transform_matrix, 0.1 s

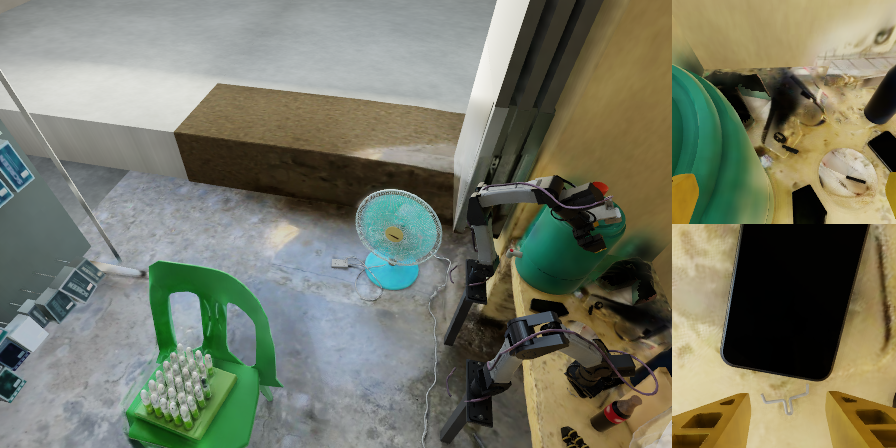R 309 -159 52, 26 15 -95, 68 -73 7, 39. L 272 178 404, 83 1 -56, 0 -100 -2, 94. Camera -363 -806 1328, -15 67 -73, 98 22 0
right matrix: 0.685 0.682 0.256 0.309 0.669 -0.728 0.149 -0.159 0.288 0.069 -0.955 0.052; gripper: 0.039
left matrix: 0.564 0.003 0.825 0.272 -0.012 -1.000 0.011 0.178 0.825 -0.016 -0.564 0.404; gripper: 0.094

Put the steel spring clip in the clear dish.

right matrix: 0.683 0.713 0.160 0.299 0.704 -0.701 0.120 -0.166 0.197 0.031 -0.980 0.049; gripper: 0.062
left matrix: 0.564 0.003 0.826 0.272 -0.011 -1.000 0.011 0.178 0.826 -0.016 -0.564 0.404
